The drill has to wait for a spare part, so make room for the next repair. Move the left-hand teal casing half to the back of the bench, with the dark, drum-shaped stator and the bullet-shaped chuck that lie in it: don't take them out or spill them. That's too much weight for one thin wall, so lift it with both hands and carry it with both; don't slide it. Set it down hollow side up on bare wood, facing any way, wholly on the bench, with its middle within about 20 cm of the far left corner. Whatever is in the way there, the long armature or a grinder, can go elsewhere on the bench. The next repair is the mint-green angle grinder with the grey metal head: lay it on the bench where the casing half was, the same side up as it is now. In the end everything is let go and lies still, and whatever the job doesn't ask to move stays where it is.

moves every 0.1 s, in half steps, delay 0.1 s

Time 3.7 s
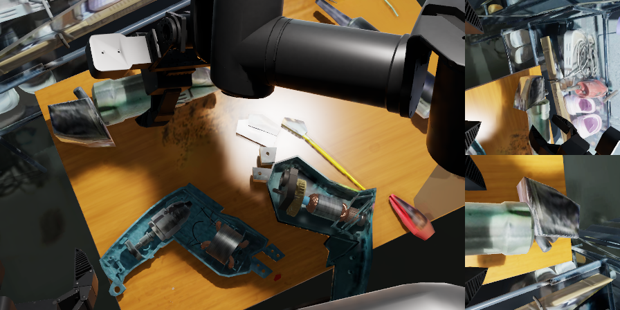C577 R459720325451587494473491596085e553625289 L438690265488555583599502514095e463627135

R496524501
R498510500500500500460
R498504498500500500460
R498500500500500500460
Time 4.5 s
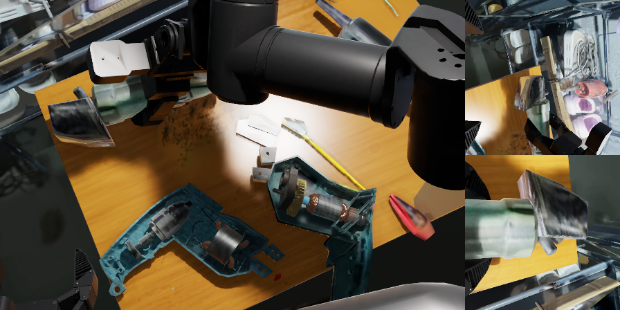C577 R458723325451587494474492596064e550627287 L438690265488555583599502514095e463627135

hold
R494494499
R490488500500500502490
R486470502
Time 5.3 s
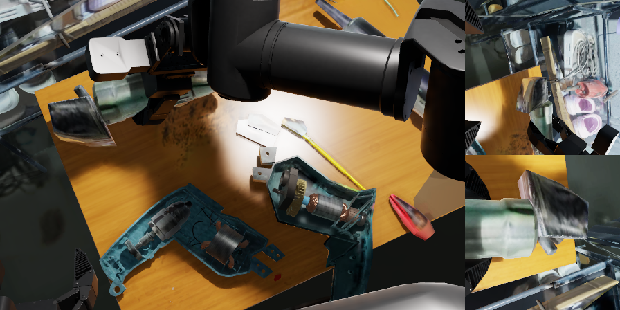C577 R459715325451587494474492596064e554625290 L438690265488555583599502514095e463627135

R475444506501498506490
R481462507
R481470507501498506490
R481474505501498506490
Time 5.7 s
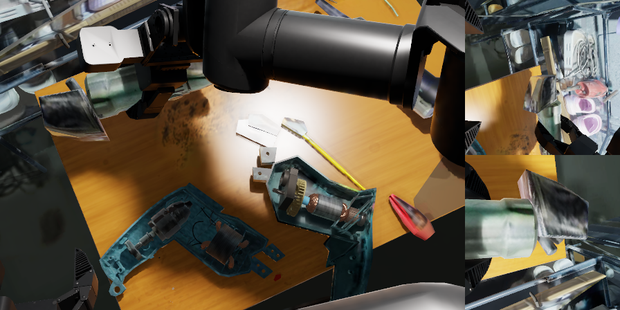C577 R458713325452587494474492596064e555623291 L438690265488555583599502514095e463627135

R481476505501498506490
R479474505501498506490
R477474504501498506490
R477474504501498506490
R479474505503498507490
R479474505503498507490
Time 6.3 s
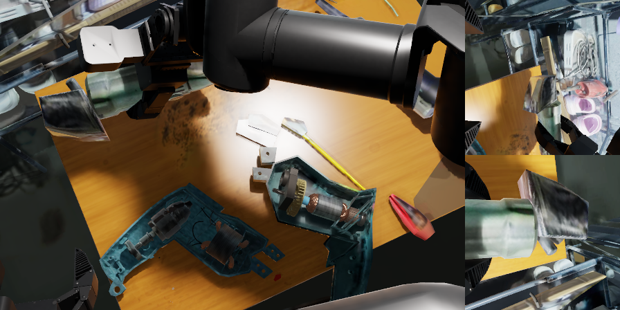C577 R458712325451587494474492596064e555623291 L438690265488555583599502514095e463627135

R479476505501498506490
R481476505501498506490
R481476505501498506490
R479476505501498506490
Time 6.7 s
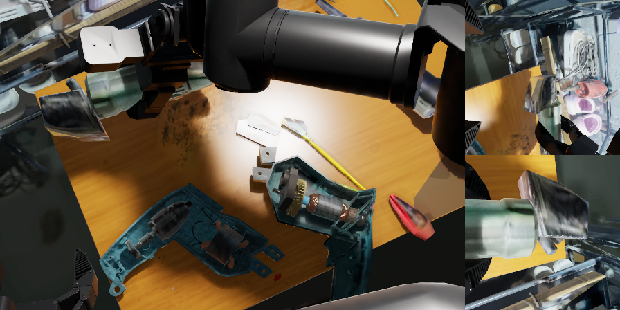C577 R459712325452587494474492596064e555623291 L438690265488555583599502514095e463627135

R477476504501498506490
R479476505501498506490
R479474505501498506490
R479474505501498506490
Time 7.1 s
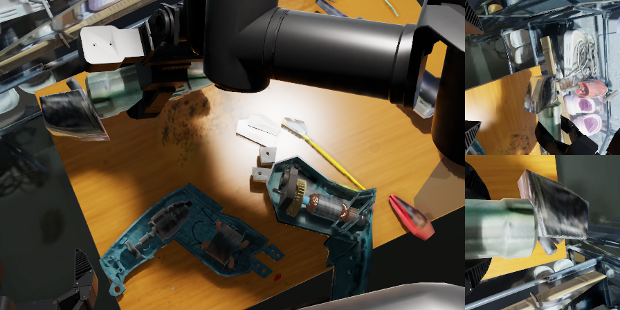C577 R459713325452587494474493596064e557623291 L438690265488555583599502514095e463627135

R489476506503504507490
R501476506503508507490
R530478505501516506490
R548478504499524506490
R572478506501532506490
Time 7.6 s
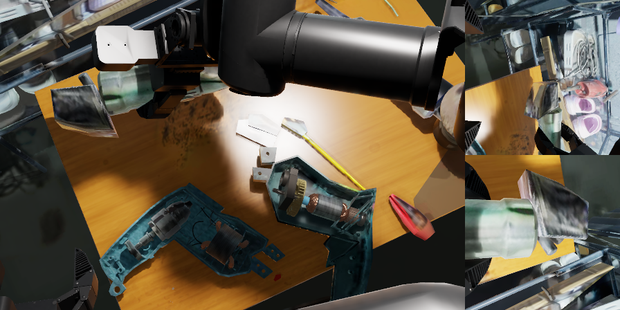C577 R470713326451587502490492599064e569626290 L438690265488555583599502514095e463627135

R582476507501538506490
R588476504501540506490
R586474506503540509490
R587474510503540509490e584532443
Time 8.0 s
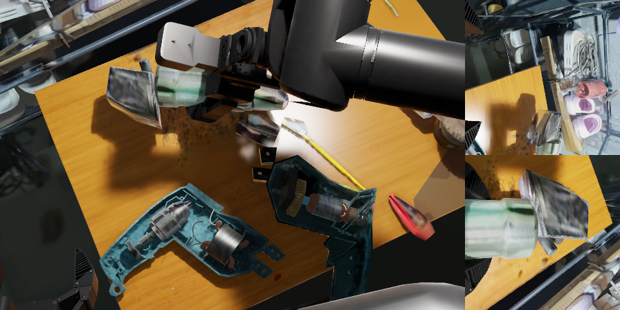C577 R492713326454587517519491598064e587630283 L438690265488555583599502514095e463627135

R589476513501542506490e575532437
R591478515503542507490
R593476515505542507490
R597478516503542507490
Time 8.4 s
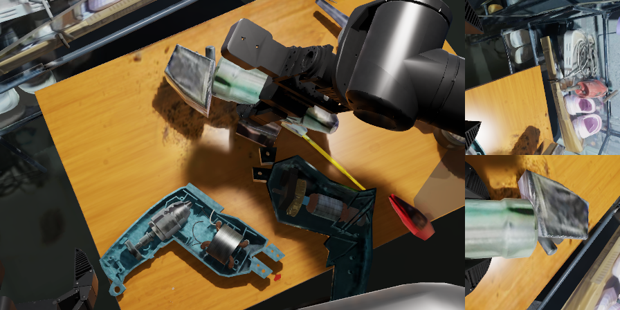C577 R511713327461587529545491589064e600634272 L438690265488555583599502514095e463627135

R598480518503542507490
R596480520505542505490e546514429
R594482521505542505490e536514429
R572494518503536507490
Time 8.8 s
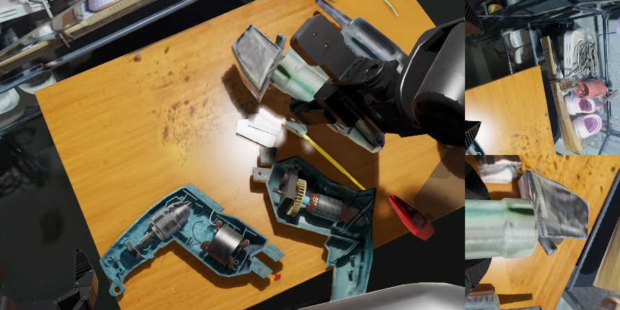C577 R533713328471587539569491572064e610636259 L438690265488555583599502514095e463627135

R558506518505528505490
R531514519505518505490
R513522518505510505490
R499518518505504505490
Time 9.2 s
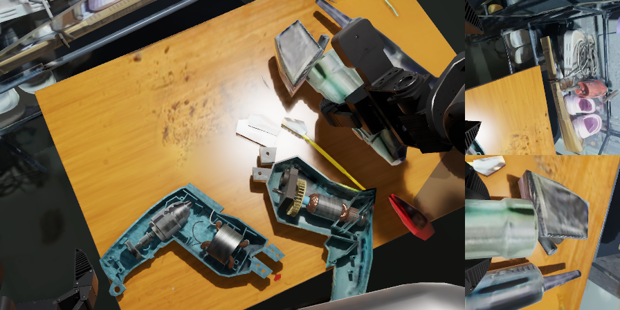C577 R543719328476587543578490562064e613637252 L438690265488555583599502514095e463627135

R491510515503502505490
R487500516503500505490
R489490520505500505490
R488484524507502505490
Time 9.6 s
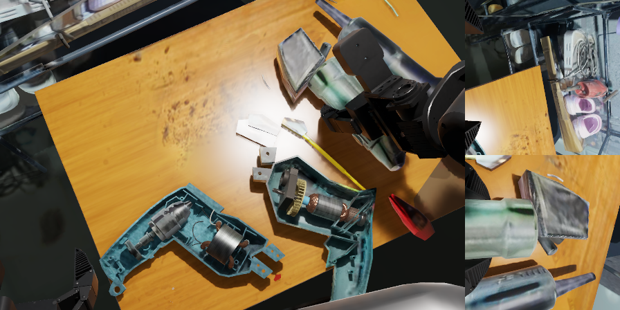C577 R544723327476588542578491562064e613638251 L438690265488555583599502514095e463627135

R488484522507502505490
R500500500500500500490
R500500500
R498488502
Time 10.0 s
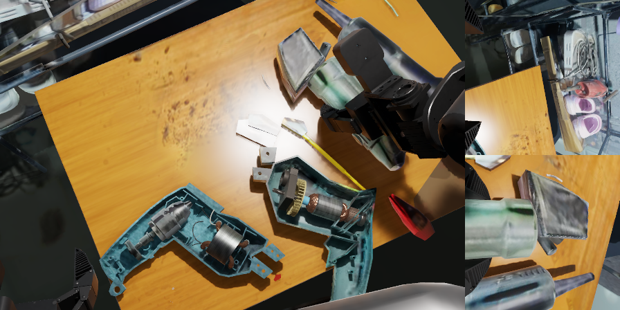C577 R544723327476588542578491562064e613638251 L438690265488555583599502514095e463627135

R497488504
R497490506
R495490507
R495490507
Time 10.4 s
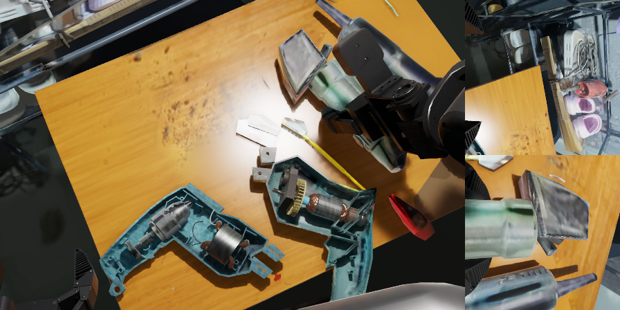C577 R544723326477588541578491562064e613638251 L438690265488555583599502514095e463627135

R495490507504500503522
R495490507504500503522
R494490509504500503520
R497496504500500502510
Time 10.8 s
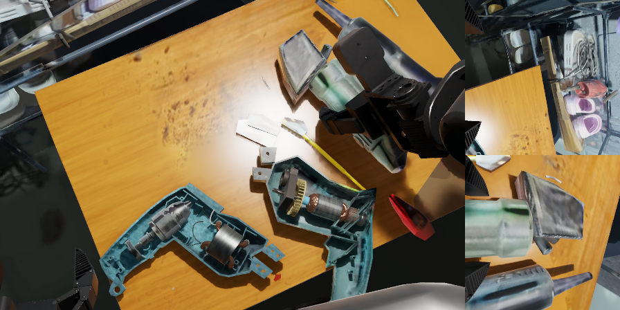C577 R544722327476587542578491562084e613638251 L438690265488555583599502514095e463627135

R497498504
hold
hold
hold
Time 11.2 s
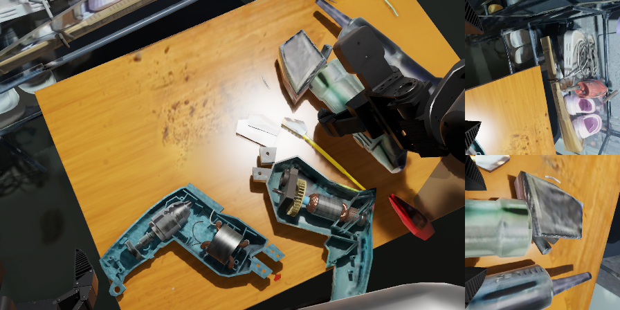C577 R543721327476587542578492563085e613637252 L438690265488555583599502514095e462627135

R500488500 L502502500500502500479
R502476498 L504504501498506500479
R505450495 L510508500496512501482e438494496
R506432489 L512510500493516503491e421492497
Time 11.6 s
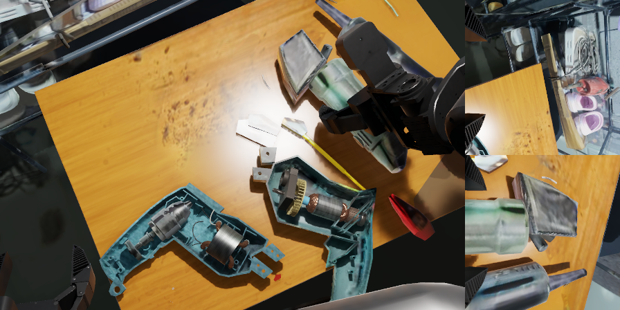C577 R544717327476588542578492562085e615637251 L438691265490556582599502510075e458626135

R499418484 L520516499491526503500
R492418474502496500500 L526520500491530503500
R467440452503492505509 L524522500489532504500
R450460435503488507509 L527524498487534506500
